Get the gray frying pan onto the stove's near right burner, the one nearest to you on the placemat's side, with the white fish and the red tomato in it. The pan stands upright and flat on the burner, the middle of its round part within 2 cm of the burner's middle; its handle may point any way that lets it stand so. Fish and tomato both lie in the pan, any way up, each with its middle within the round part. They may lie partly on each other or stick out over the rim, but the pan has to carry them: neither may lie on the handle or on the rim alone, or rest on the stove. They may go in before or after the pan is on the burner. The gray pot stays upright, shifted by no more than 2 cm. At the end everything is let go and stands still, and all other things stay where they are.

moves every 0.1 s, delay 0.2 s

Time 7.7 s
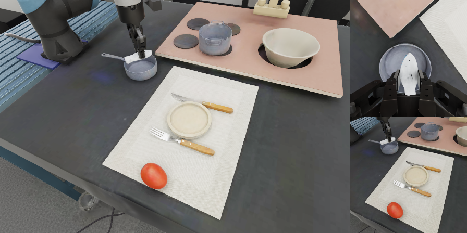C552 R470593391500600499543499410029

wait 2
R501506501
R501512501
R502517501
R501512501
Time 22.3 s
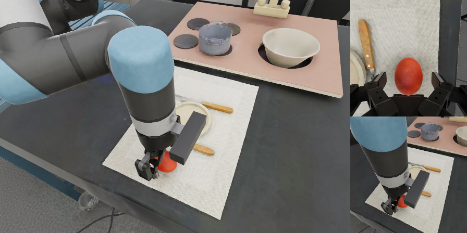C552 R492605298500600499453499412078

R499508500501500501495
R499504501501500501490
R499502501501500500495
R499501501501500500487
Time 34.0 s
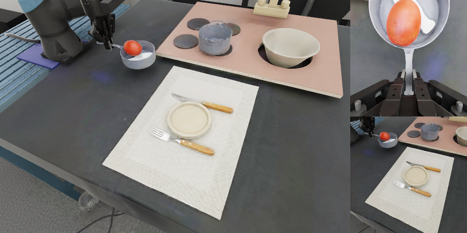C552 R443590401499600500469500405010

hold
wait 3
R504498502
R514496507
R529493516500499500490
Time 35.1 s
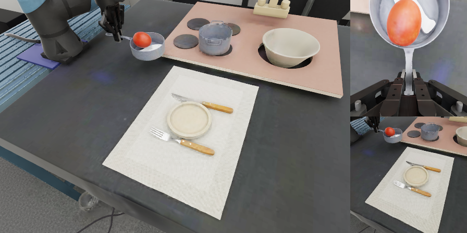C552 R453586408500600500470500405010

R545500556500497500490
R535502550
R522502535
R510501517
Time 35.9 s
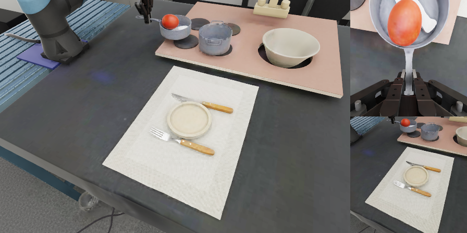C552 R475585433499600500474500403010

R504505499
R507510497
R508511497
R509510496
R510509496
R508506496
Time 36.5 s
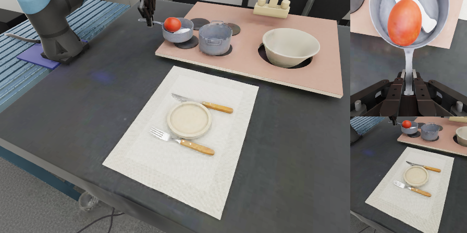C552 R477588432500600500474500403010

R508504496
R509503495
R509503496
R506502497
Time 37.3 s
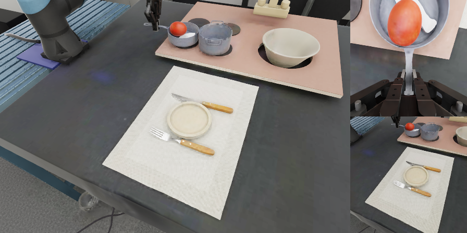C552 R482591430499600500474500403010

R500501500500500500512
hold
R499499500500500500508
R499498500500500500510
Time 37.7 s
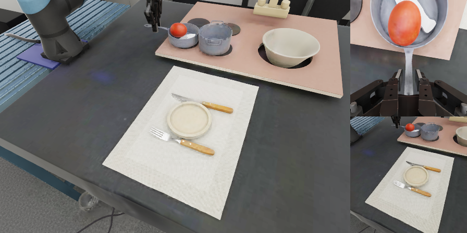C552 R482591430500600500474500403023

R499492500500500500522
R500488500500500500513
R500483500500500500512
R500483500500500500540
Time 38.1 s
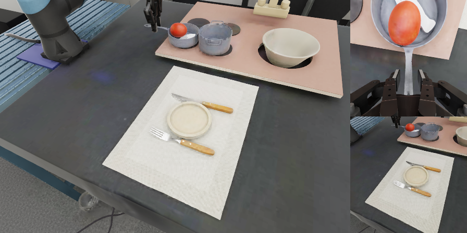C552 R482590430500600500474500403038

R500482500500500500540
R500482500500500500540
R501482499500500500527
R501485500500500500514
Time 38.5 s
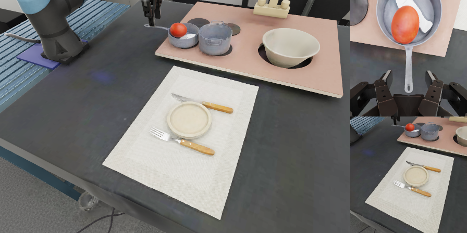C552 R482584430500600500474500403064

R501485500
R500484500
R500482500
R500482500
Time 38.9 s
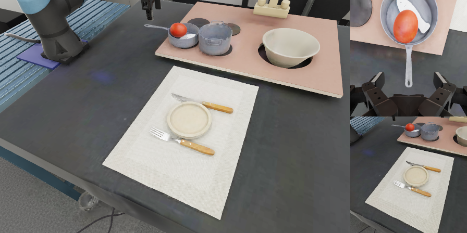C552 R482579430499600500474500403085

R501485500
R500491500
R500496500
hold
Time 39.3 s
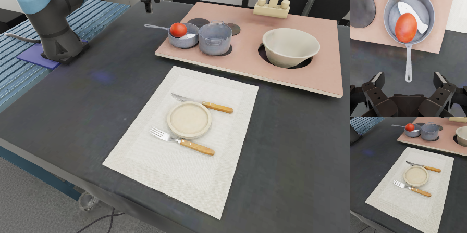C552 R482573430499600500474500403085

hold
hold
hold
hold
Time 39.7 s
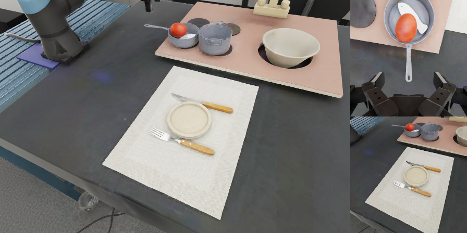C552 R482573430499600500474500403085

hold
hold
hold
hold
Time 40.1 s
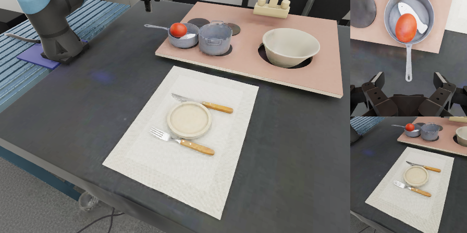C552 R482573430500600500474500403085

hold
hold
hold
hold
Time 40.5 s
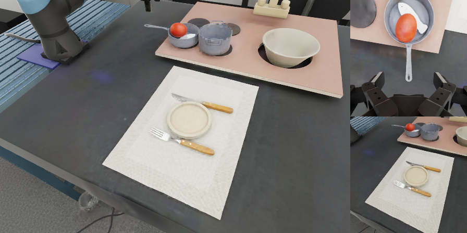C552 R482573430500600500474500403085

done
